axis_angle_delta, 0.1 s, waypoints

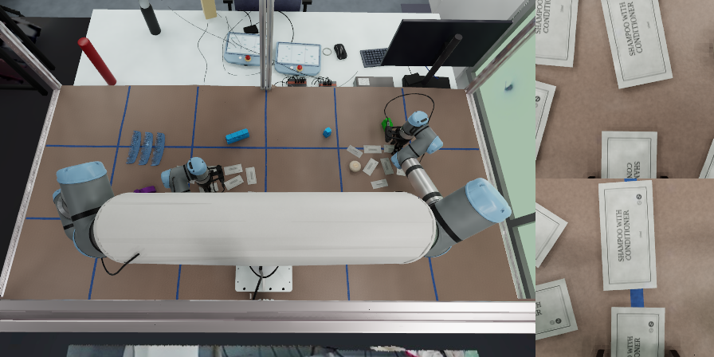R 591 -699 12, 0 0 -100, 100 -8 0, 58. L 363 290 9, 0 0 -100, -96 -29 0, 58. Camera -160 4 1564, 35 -1 -94, -1 -100 1

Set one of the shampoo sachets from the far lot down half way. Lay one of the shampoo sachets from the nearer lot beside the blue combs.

right position: 0.1 0.1 0.0; rotation: -0.42 0.10 -0.90 0.2; gripper: 5.8
left position: 0.0 -0.1 -0.3; rotation: 0.03 0.01 -1.00 0.4; gripper: 5.8
